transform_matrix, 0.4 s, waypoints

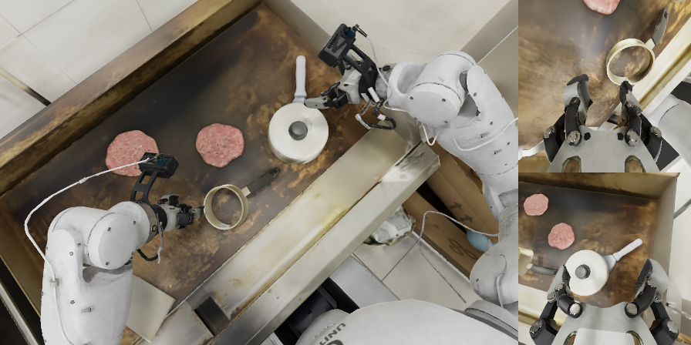R 455 -348 168, 77 22 -60, 24 -97 -5, 120. L 449 44 91, -1 -43 -90, -76 -58 29, 50. Camera 277 -14 752, 19 -17 -97, -67 -74 0
right matrix: 0.592 0.245 0.768 0.455 0.112 -0.969 0.222 -0.348 0.798 -0.045 -0.601 0.168; gripper: 0.120
left matrix: 0.652 -0.759 -0.007 0.449 -0.685 -0.585 -0.434 0.044 0.325 0.287 -0.901 0.091; gripper: 0.050

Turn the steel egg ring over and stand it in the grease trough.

left matrix: 0.640 -0.768 -0.035 0.451 -0.708 -0.570 -0.417 0.033 0.300 0.292 -0.908 0.085
